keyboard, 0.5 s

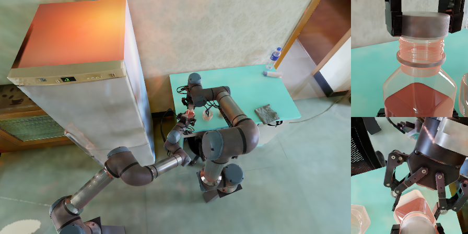R 110 1151 752, 0 100 1, -99 -1 14, 40. L 111 1259 752, 42 41 81, 89 0 -46, 68. Camera 1331, 0 86 50, 100 0 0

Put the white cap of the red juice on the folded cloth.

R> r54 x40 L> x39
